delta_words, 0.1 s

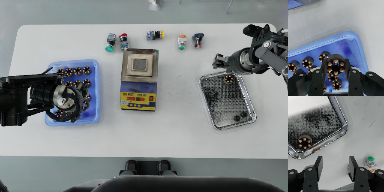R 271 735 321, -15 95 26, -94 -22 25, 48. L -242 758 188, 2 99 13, -27 13 -95, 35. Camera 859, -2 96 28, 100 3 0

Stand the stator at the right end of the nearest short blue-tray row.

R right 28 down 20 away 2 tipaway 2 ccw 4 tipright 5 open 1 L left 20 down 24 near 6 tipnear 3 ccw 7 close 13
